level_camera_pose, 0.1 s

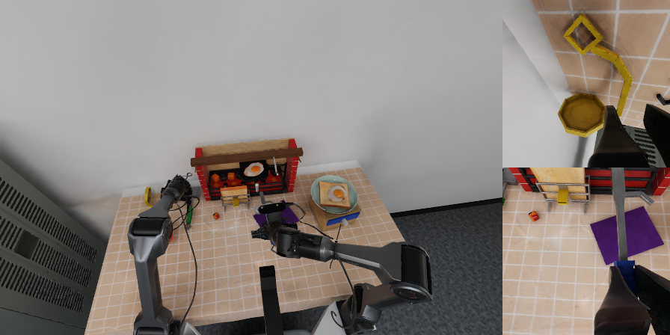R 40 747 377, -14 78 61, 98 2 20, 18. L -408 873 562, -57 80 18, 1 23 -97, 31. Camera 939, -2 76 65, 100 3 0
R510687344486578561598502520018 L398718390443580518501523403031

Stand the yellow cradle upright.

R511687344487578561598502519000 L398718390443580518501523403032
